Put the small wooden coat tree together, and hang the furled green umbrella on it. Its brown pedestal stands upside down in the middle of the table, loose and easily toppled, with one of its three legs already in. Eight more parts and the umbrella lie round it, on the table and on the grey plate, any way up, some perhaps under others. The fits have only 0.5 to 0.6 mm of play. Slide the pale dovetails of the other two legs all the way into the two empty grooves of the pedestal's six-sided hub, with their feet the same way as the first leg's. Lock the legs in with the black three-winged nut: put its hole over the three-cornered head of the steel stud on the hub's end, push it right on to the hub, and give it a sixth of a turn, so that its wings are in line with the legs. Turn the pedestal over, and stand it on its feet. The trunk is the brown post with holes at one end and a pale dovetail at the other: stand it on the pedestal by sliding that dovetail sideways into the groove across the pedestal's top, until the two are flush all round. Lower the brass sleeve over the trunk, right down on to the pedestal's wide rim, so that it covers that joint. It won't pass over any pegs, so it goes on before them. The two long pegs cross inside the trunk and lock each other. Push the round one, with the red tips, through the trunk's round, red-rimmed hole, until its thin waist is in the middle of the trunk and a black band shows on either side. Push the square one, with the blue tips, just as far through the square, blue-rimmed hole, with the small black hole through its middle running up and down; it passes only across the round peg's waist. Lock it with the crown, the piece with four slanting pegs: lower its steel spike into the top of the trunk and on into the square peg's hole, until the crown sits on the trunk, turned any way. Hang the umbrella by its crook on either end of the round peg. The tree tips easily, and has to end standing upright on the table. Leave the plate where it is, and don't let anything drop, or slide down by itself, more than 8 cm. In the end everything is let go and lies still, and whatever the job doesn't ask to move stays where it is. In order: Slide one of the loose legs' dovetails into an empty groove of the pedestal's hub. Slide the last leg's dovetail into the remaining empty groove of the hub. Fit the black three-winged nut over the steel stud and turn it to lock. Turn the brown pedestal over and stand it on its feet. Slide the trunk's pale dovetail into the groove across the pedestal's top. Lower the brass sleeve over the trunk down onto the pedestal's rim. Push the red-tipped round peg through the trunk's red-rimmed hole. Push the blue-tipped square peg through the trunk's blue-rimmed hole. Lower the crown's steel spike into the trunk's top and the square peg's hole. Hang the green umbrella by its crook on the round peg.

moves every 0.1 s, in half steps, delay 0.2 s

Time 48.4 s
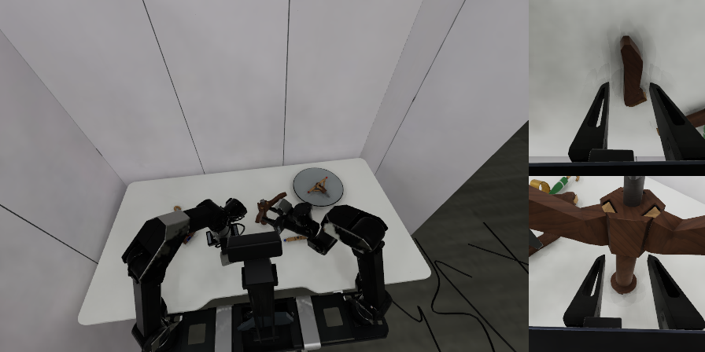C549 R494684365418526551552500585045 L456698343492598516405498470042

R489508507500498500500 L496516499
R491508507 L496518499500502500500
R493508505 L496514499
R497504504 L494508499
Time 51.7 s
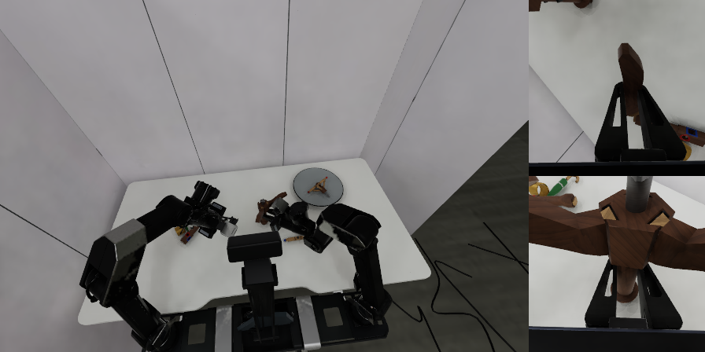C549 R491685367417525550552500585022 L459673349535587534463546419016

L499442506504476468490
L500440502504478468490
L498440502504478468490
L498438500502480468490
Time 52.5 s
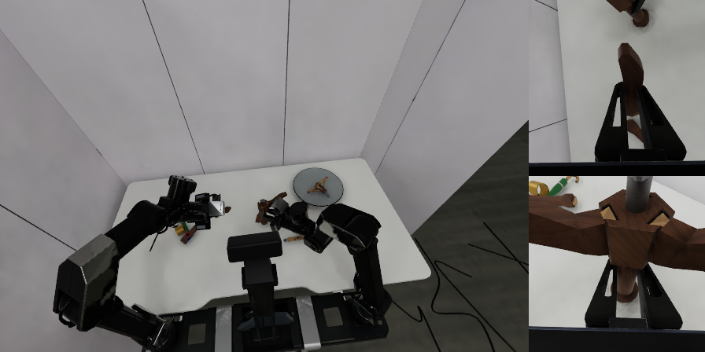C549 R491685367417525550552500585022 L459655351556568547513549414016

L497440496501482466490
L499442496499484466490
L501450504496484467490
L505458511496484467490
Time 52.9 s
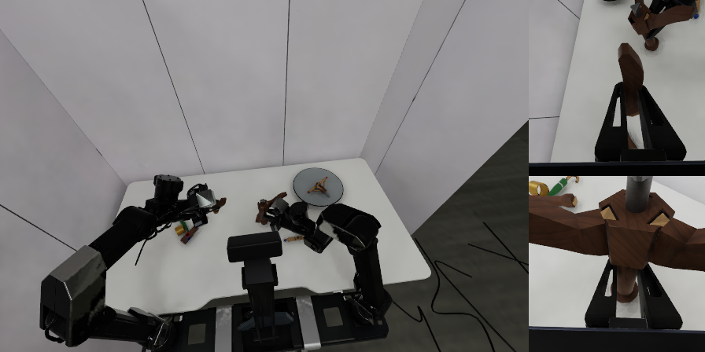C549 R491685367417525550552500585022 L459645351564556553536540415016

L514474518492484469490
L519488525488484470490
L526500532488486470490
L529510538486486472490
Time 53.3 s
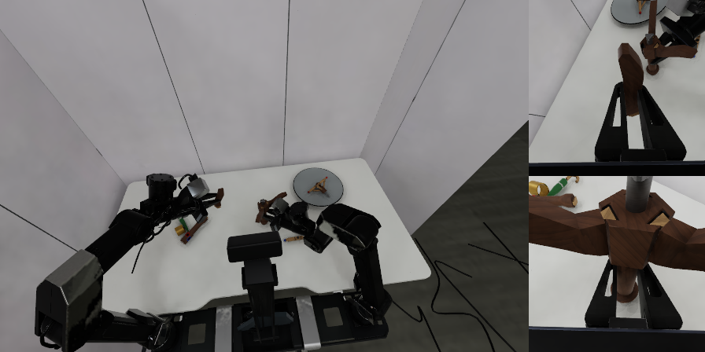C549 R491685367417525550552500585022 L460640354568544559555523419016

L531518538481486473490
L533518539482486471490
L534520535484488472490
L532522533483488474490
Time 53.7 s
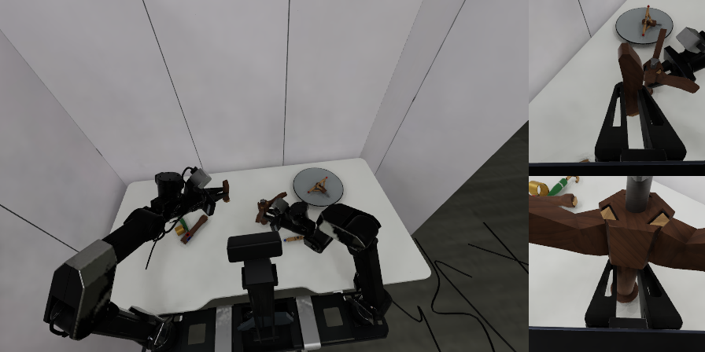C549 R491685367417525550552500585022 L466642362570537561566499425016

L532522531482488471490
L532520529482488471490
L531522526482490471490
L531520522482492471490
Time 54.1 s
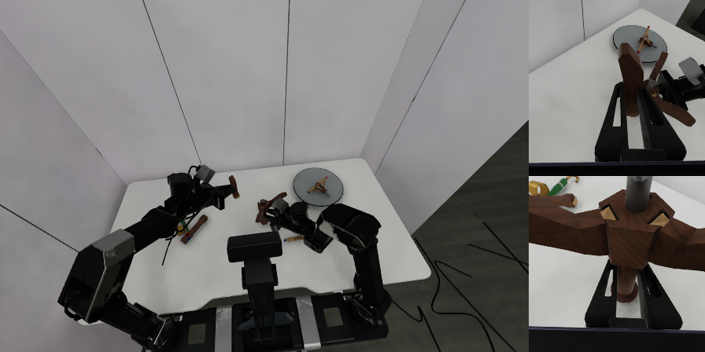C549 R491685367417525550552500585022 L471646368571530564570475433016

L532522520482492471490
L532522518482492471490
L530522516482492471490
L528522514482492469490
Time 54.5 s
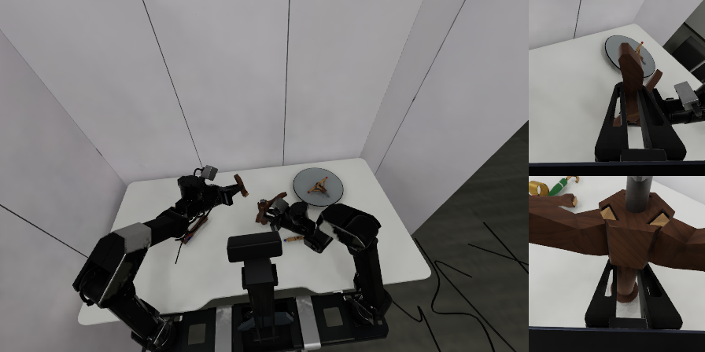C549 R491685367417525550552500585022 L476649372573523565566451443016

L529520512482494469490
L527522510482496471490
L520514505490498483490
L512516502495500493490
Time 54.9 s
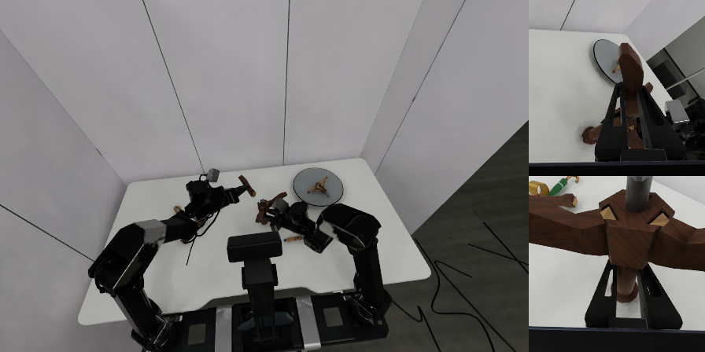C549 R491685367417525550552500585022 L481653374574515566555430455016

L508512501497500494490
L508512501
L508512499499500496490
L508512499499500494490
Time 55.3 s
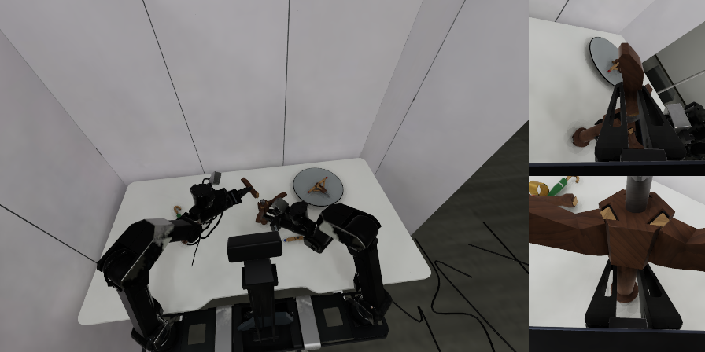C549 R491685367417525550552500585022 L482656375574514566552426457016

L508510501499500494490
L508510501
L506504501
L504496499
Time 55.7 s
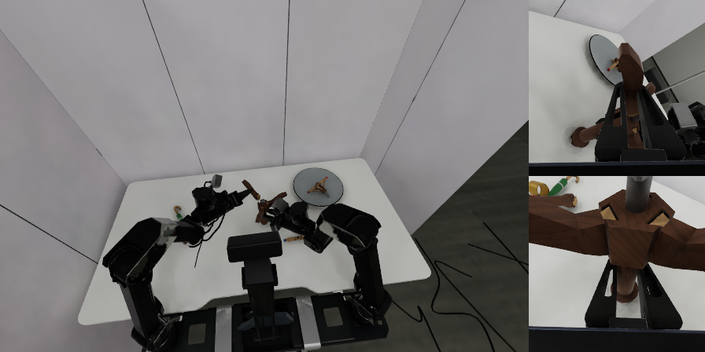C549 R491685367417525550552500585022 L483660375574513566550424459016

L504494499
L504492499
L504492501
L504492501
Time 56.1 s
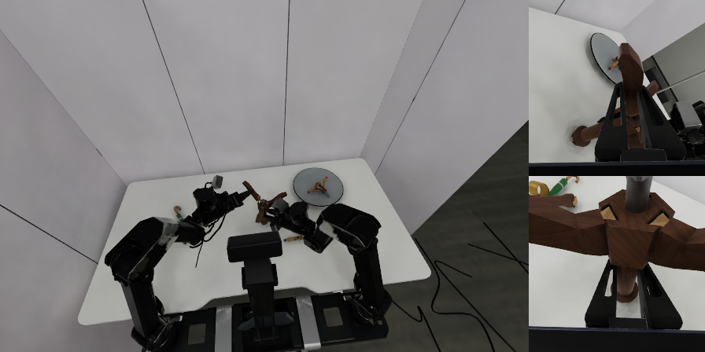C549 R491685367417525550552500585022 L483660375574513565550424459016

L504492501
L502494500
L500494500
L500496500
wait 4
L500504500
L500508500
L500508500
L500510500
L500510500
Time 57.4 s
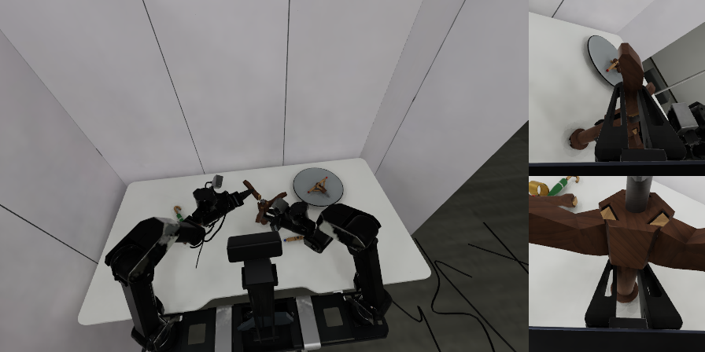C549 R491685367417525550552500585022 L483659375575512566549424458016

L500508500
L500508498
L500506498
hold
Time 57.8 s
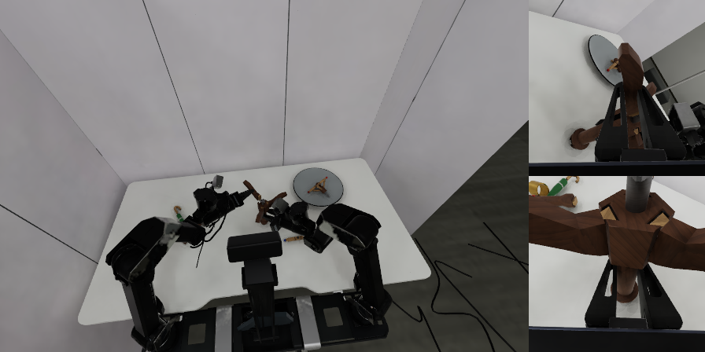C549 R491685367417525550552500585022 L483660375575512566549424458016

hold
hold
L498504500
L498508500
L498512500
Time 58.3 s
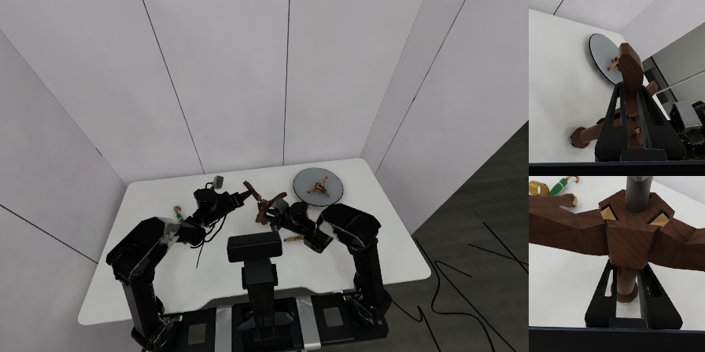C549 R491685367417525550552500585022 L484660375575512565549424458016

L500512500
L500512500
L500514500498500502490
L500512500
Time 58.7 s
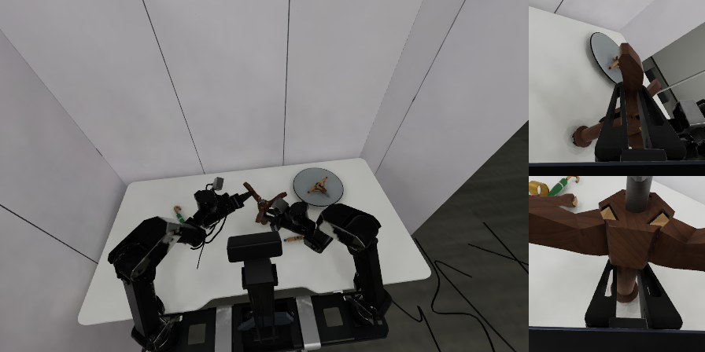C549 R491685367417525550552500585022 L484662375575512565549424458016

L498508500
L498506500
hold
hold
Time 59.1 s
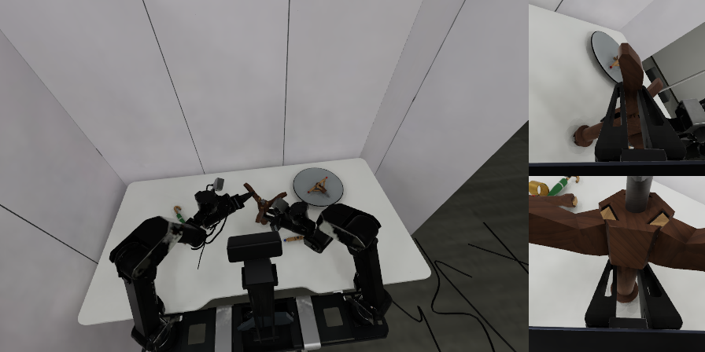C549 R491685367417525550552500586022 L484663375575513565549424459016

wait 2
L500512498500500502490
L500520498499498504490
L500526498
L500524500
L500518500
L500516500
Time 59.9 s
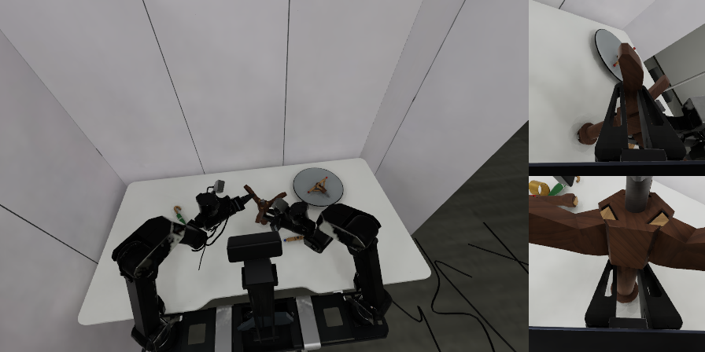C549 R491685367417525550552500586022 L484666374574514566551424459016

L500518500
L500518500
L500514500
L500510500
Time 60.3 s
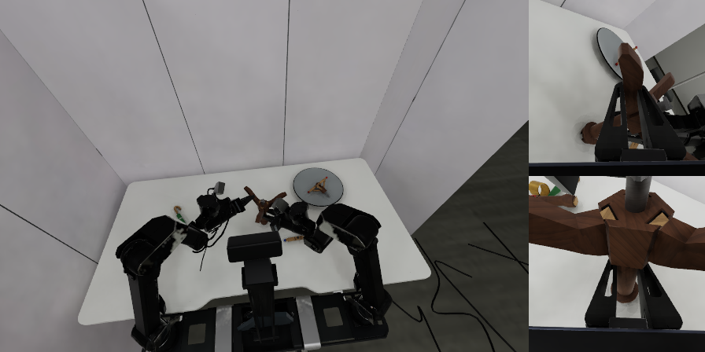C549 R491685367417525550552500586022 L484668374574513566551424459016

L500506500
L502502500500502500490
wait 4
L500508500498500502490
L498514500496498501490
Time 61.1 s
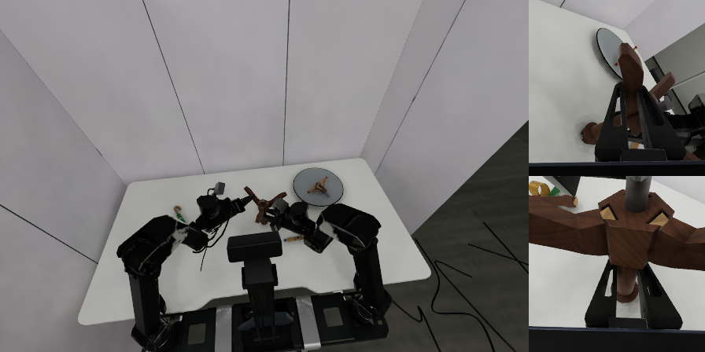C549 R491685367417525550552500586022 L484668375574513566550424458016

L498512500
L498512500
L498512500
L498512500
L498512500
L498512500
L498512500
L498510500
L498510500
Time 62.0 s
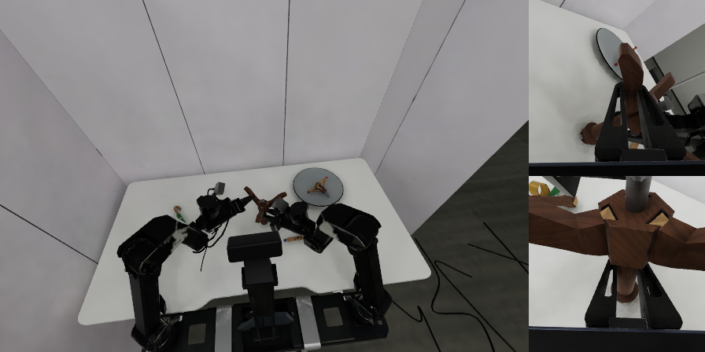C549 R491685367417525550552500586022 L484668375574512566550424458016

L498510500
L498510500
L498508500
L500508500
L500508500
L498508500
L498508500
L500508500
L500508498
L500508498
L500504500
L500500500500500500490
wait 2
L500506500
L498512498498500502490
L498516498
L498514500
L500514500
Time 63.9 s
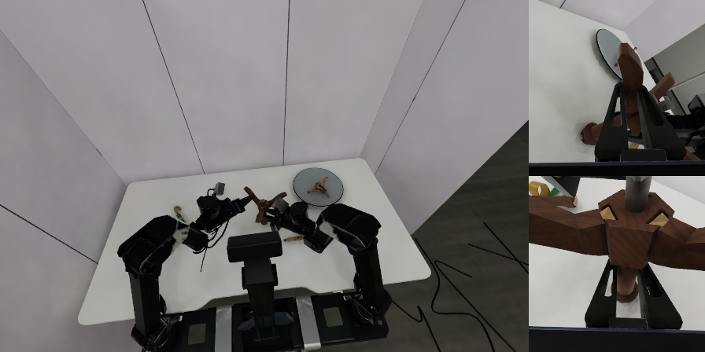C549 R491685367417525550552500586022 L483668374574512567550424458016

L500514498496500503490
L500514498496500503490
L500514500
L500514500
L500514498
L500514498
L500514500
L500514500
L500514498
L500514498
L500514498
L498516500496500503490
L498520500493498505490
L500520500493498505490
L500520500495498505490
L500520500496500503490
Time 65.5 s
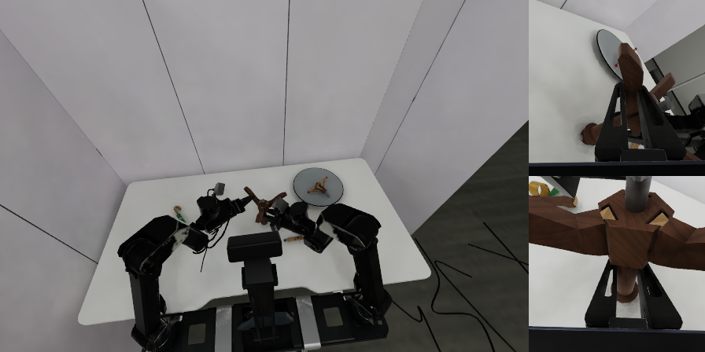C549 R491685367417525550552500585022 L483668375573512567550424459016

L498520498496500503490
L498518500496500503490
L500520500494500503490
L500520498494500503490
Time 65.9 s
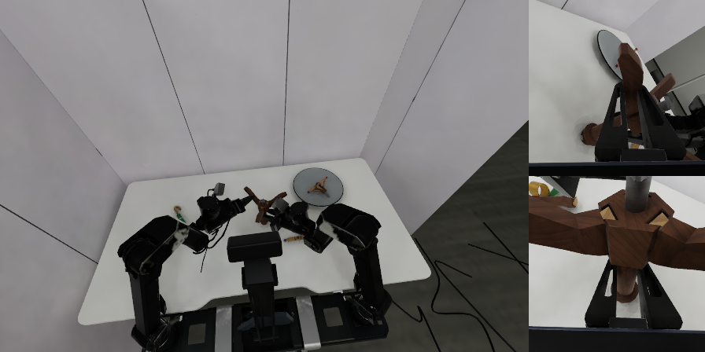C549 R491685367417525550552500585022 L483668375573512567550424459016

L500520498496500503490
L500518500496500503490
L498520500495500505490
L500520500495500505490
L500520498494500503490
L498520500494500503490
L500510500498500502490
L500504500
L500502500500500500490
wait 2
L500508500498500502490
L500514498496500503490
L498520498496500503490
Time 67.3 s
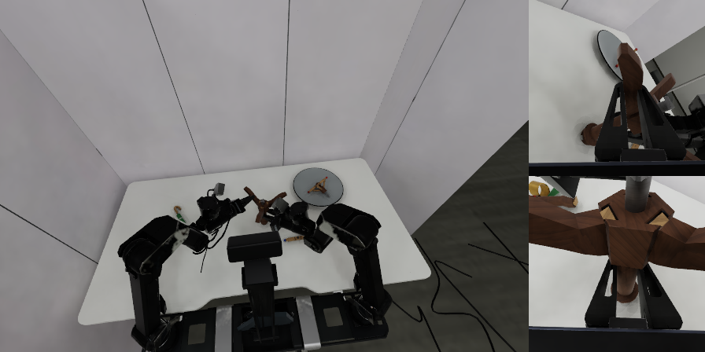C549 R491685367417525550552500586022 L483668375573512568550424459016

L498522498494500503490
L498520498494500503490
L498520498494500503490
L498520498493500505490
L500520498495500505490
L500520498496500503490
L498520498494500503490
L498520498494500503490
L498520498496500503490
L498520498496500503490
L498520498494500503490
L500520498493500505490
L500520498495500505490
L498520498495500505490
L498522500493500505490
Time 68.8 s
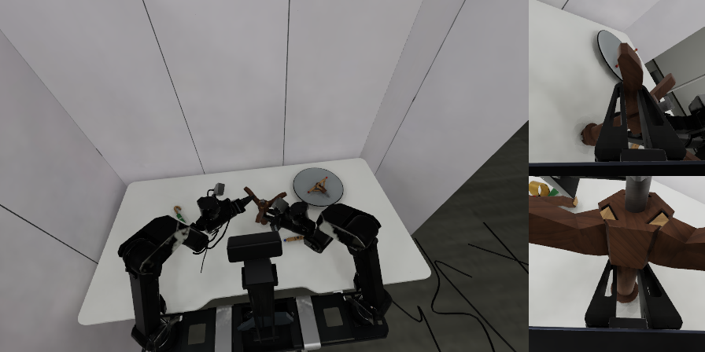C549 R491685367417525550552500585022 L483668375573512568550424459016

L498526502493500507490
L498526500493500507490
L498524498493500505490
L498524498493500505490
L498526500493500505490
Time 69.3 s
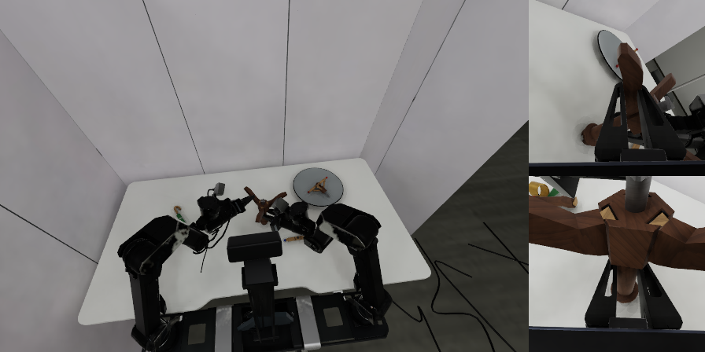C549 R491685367417525550552500585022 L484668375573512568551424459016

L498526498493500505490
L498524498493500505490
L498524500493500505490
L498524500493500505490
L498524498493500505490
L498524498493500505490
L498526498493500505490
L498524498493500505490
L498524498493500505490
L498518500496500503514
L500512500497500504514
L500504500498500500510
L502488498503502496500
L502488498
R500500500500500500522 L502488498
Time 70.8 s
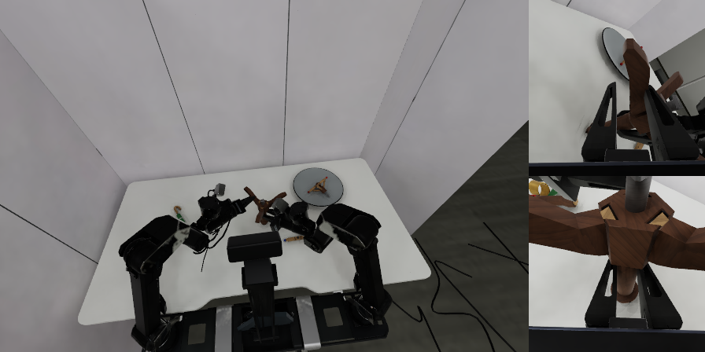C549 R491685367417525550552500586022 L483670375572514568552425460029

R500500500500500500522 L502488498
R500498500500500502518 L502486498
R500496502 L504476501507502495500
L504476501507502495500
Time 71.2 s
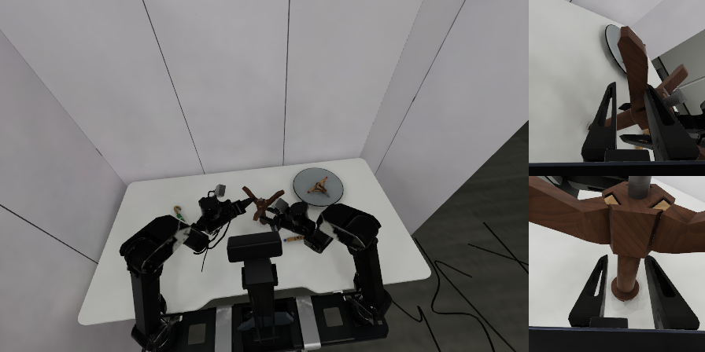C549 R491685367417526550552500586042 L483672375572516568553424462029

L504476501506502497500
L502478500506500497500
L502478500504500497500
L502482502
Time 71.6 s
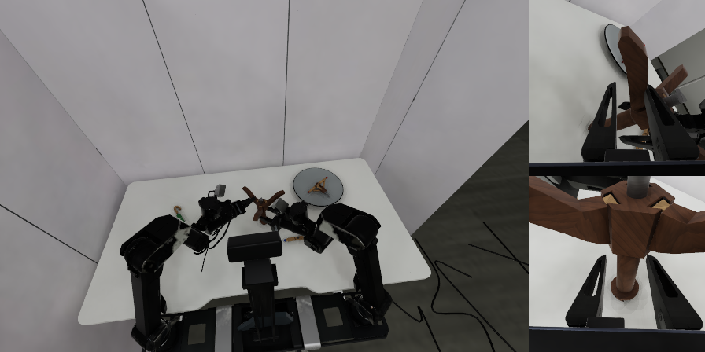C549 R491685367417526550552500586043 L483672375572516568553424462029

L500484502
L500490500
L500494500
hold
